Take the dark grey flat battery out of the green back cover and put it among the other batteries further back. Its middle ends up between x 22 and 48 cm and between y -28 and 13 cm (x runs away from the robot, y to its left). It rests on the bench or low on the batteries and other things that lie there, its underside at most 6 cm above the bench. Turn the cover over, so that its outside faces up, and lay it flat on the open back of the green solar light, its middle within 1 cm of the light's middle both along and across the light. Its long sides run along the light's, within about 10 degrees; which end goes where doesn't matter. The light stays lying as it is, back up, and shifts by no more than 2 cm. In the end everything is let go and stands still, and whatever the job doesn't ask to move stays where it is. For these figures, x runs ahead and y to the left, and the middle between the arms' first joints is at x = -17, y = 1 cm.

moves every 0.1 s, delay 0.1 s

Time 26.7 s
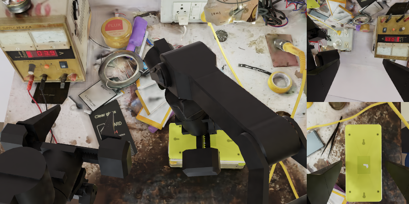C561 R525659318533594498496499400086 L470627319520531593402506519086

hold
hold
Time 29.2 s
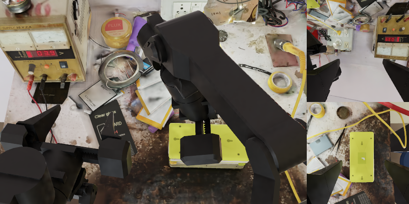C561 R523644318533594498497499400086 L470627319520531593402506519086

hold
hold
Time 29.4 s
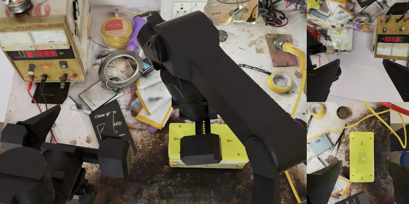C561 R523644318533594498497499400086 L470627319520531593402506519086

done
